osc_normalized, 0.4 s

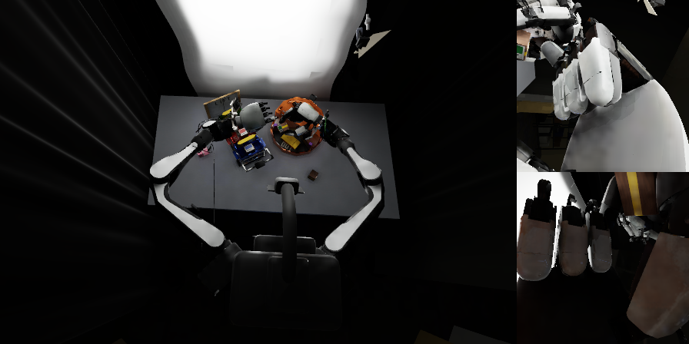R 512 -39 187, -42 88 -21, -81 -47 -35, 32, tips 31 104 75, 33 46 81, 25 75 10, 40 75 -2, 55 74 -17. L 510 36 234, -8 -66 -74, 15 -74 65, 50, tips 33 -112 72, 34 -37 74, 16 -73 11, 30 -72 -4, 44 -72 -18. Camera -34 59 1192, 31 0 -95, 5 -100 2

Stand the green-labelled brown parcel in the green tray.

[-0.040, 0.093, 0.081, 0.575, 0.531, -0.099, 0.67, 0.000, 0.000, 0.000, 0.000, 0.000, 0.000, 0.000, 0.000, 0.000, 0.000, 0.000, 0.000, 0.000, 0.000, 0.000, -0.009, -0.021, -0.020, 0.003, 0.002, 0.003, -0.18, 0.000, 0.000, 0.000, 0.000, 0.000, 0.000, 0.000, 0.000, 0.000, 0.000, 0.000, 0.000, 0.000, 0.000, 0.000]
